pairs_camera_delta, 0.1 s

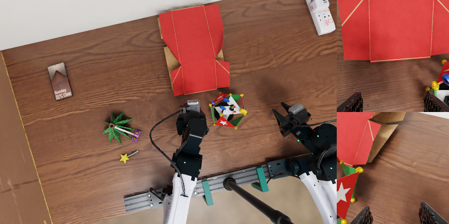R 402 -13 867, -47 -72 51, 83 -56 -3, 38. L 91 -2 876, 14 -66 74, 98 -2 -20, 48. Camera 1043, 0 -13 -99

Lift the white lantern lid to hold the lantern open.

R: position x=-35 y=+17 z=-16 rotation rx=-2.9 ry=-1.0 rz=-14.8 grip=-1 | L: position x=+34 y=+16 z=+5 rotation rx=+4.0 ry=-3.8 rz=+9.6 grip=-1
